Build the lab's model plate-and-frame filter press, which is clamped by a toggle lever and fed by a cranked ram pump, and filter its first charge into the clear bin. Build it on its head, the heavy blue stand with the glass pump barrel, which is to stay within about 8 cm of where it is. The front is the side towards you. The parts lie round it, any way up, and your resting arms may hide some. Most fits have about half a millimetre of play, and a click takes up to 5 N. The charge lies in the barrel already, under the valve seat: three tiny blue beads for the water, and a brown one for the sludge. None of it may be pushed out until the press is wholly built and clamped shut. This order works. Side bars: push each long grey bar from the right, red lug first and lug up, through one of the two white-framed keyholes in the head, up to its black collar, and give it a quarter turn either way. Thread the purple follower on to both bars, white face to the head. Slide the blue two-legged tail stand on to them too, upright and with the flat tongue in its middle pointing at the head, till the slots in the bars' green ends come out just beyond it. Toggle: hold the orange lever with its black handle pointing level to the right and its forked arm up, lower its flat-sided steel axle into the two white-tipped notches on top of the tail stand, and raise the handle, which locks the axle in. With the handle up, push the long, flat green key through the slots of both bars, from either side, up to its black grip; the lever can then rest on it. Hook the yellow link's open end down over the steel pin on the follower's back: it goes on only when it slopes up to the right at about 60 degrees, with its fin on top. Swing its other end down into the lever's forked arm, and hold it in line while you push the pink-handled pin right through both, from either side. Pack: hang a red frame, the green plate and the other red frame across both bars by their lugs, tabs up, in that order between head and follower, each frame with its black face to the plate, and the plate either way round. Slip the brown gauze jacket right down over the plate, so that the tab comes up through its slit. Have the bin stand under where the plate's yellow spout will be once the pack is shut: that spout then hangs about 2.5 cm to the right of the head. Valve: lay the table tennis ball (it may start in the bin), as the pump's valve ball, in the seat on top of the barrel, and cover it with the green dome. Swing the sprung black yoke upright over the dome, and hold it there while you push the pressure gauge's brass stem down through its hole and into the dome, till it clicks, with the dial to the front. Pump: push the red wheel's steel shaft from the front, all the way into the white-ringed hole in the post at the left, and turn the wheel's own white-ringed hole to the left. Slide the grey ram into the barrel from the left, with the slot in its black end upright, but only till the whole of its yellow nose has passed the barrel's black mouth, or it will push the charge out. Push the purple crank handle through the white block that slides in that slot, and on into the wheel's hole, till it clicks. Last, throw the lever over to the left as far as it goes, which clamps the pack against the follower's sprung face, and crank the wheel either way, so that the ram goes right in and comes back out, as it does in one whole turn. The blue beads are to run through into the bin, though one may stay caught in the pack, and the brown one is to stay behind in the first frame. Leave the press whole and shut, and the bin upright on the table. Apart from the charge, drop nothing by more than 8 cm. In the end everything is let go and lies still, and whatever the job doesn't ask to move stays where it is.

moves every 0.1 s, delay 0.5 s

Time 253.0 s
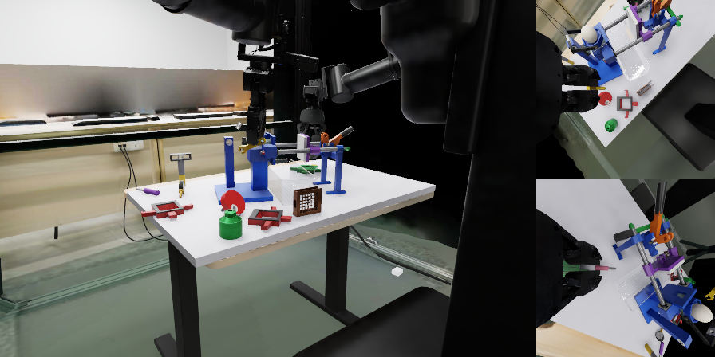C516 R531564542487586450403499524012e608482535 L492536459495599512481511402008e466465371

L516491517499496493493
L520489521498494491493
L523486527499493490493
L515490519499496493493
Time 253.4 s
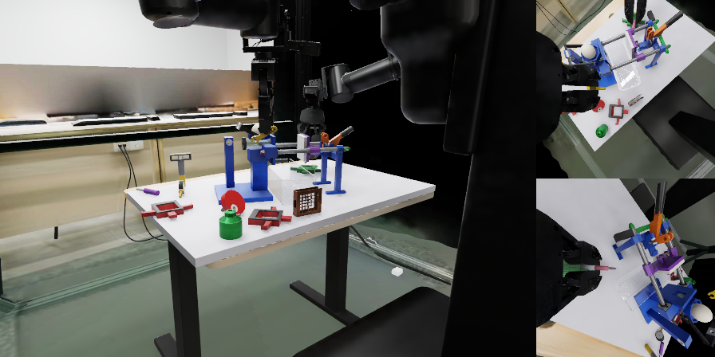C516 R531564542487586450403499524012e608482535 L497531466503599511487511401008e463469381

L516492519499496493493e499498524
L520493523498494491493e500498529
L524492527498494490493
L516495518499496493493
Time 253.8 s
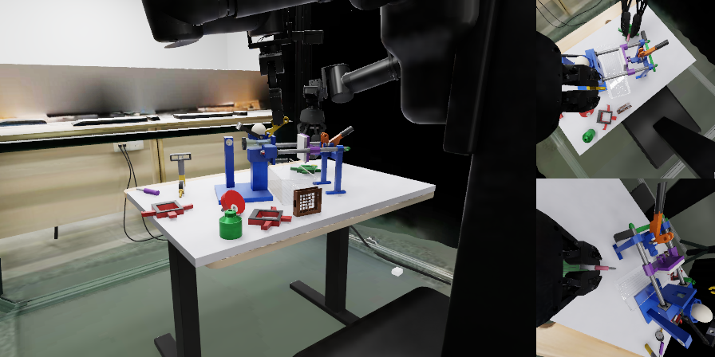C516 R531564542487586450403499524012e608482535 L505527474514598510496511401008e462475392

L517498519499495493493
L521499524498493491493
L527500528498493489493e508508528
L517501517499496492493e504503516
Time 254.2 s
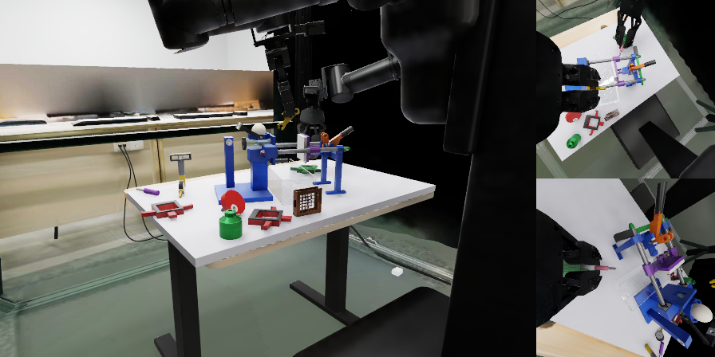C516 R531564542487586450403499524012e608482535 L513523483525596510504509400008e462476403

L515505516499496493493
L518509521498494492493
L522510522497494491493
L518508517498496492493
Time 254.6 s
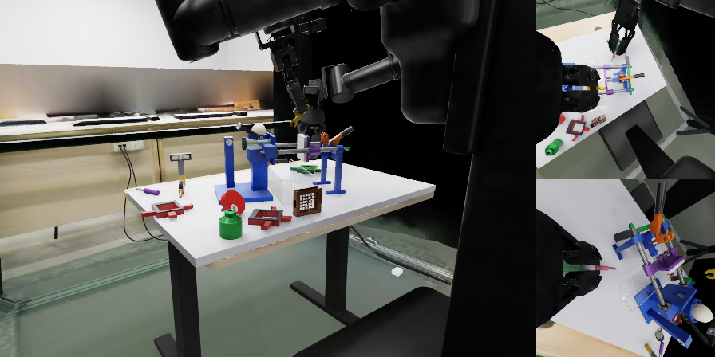C516 R531564542487586450403499524012e608482535 L521522493536593511513506401008e464479414

L508512508499498496493
L501516502
L499516499
L499512498
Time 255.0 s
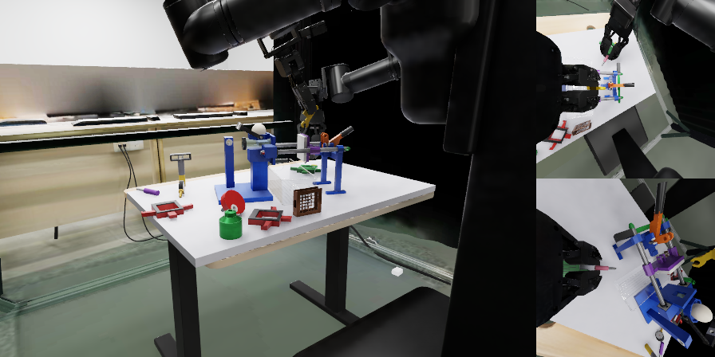C516 R531564542487586450403499524012e608482535 L528523501545588512521503402008e467483421

L499510498
L498510499
L498510498
L499509498
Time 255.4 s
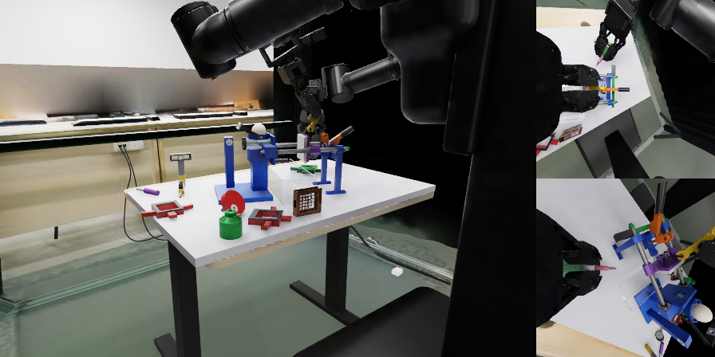C516 R531564542487586450403499524012e608482535 L531527505549586513523502403008e469487423

L499509498
L499510498
L499509498
L499507499
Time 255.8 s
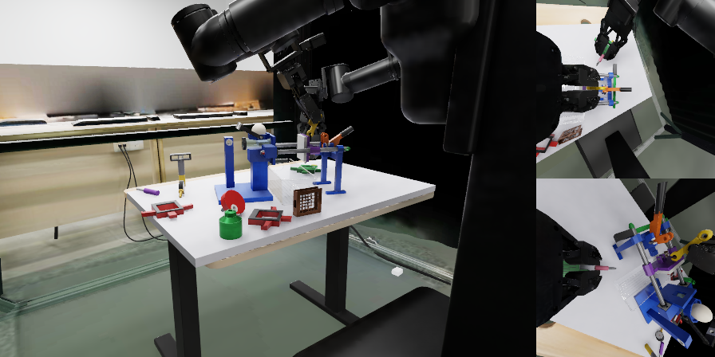C516 R531564542487586450403499524012e608482535 L530530505549586513523501403008e469488422

L499504499
L499503499
L500503498
L500503498
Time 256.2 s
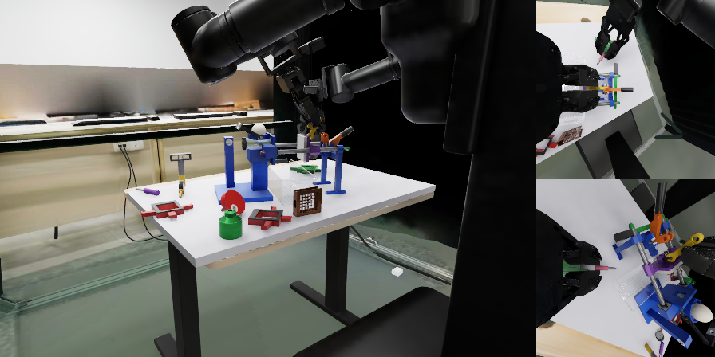C516 R531564542487586450403499524012e608482535 L530533504549586513523501403008e469489421

L500503499
L500503499
L500503498
L499503498
L500502499
L500502499
L500502499
L500502499
L501505498
L502507497499500501493
L502508497498500502493
L502506498
L501503499
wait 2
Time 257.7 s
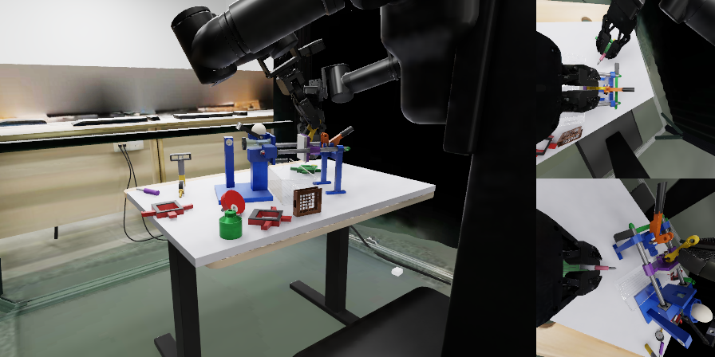C516 R531564542487586450403499524012e608482535 L530534504549586513524501403008e470489421

hold
hold
hold
L500499500
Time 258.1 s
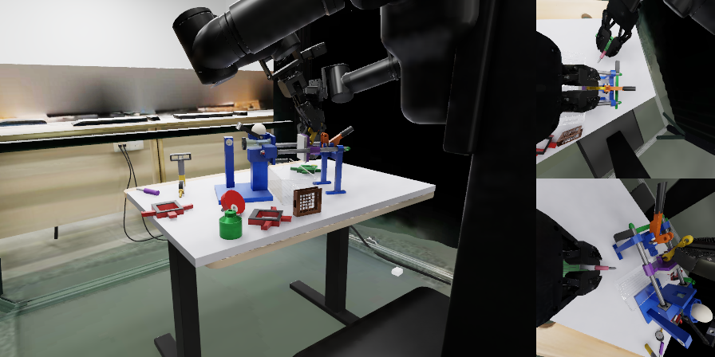C516 R531564542487586450403499524012e608482535 L531536504548587512523500403008e470489422

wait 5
L501499501
L501498501
hold
hold
hold
hold
L501503500
L501505500
L501505500
L500505500
L499505499
L499505500
L500505501
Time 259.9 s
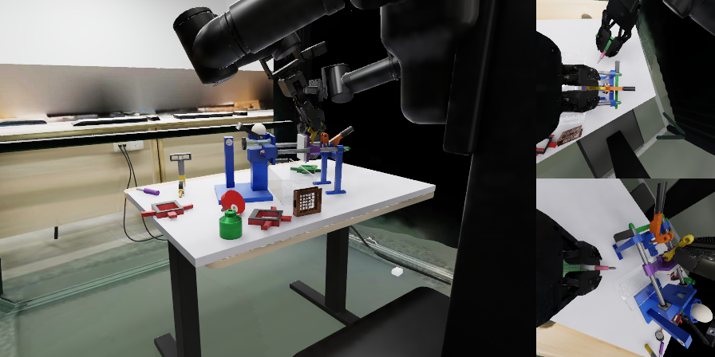C516 R531564542487586450403499524012e608482535 L531536504547587512524500403008e470489422

L500505501
L500505500
L500503500
L500502500
